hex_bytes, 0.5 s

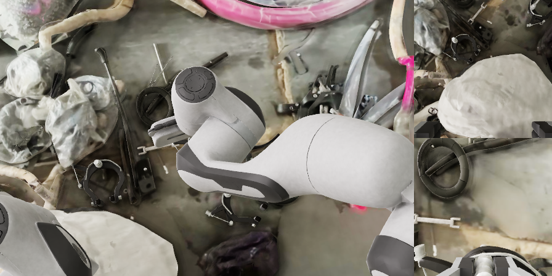R -20 1063 291, 0 100 -1, 94 1 33, 16. L -262 863 46, 0 100 1, 80 0 -60, 77. Camera 1176, 0 97 25, 100 0 0

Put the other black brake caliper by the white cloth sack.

5215B789380A80A85DFFF800800800800800800001
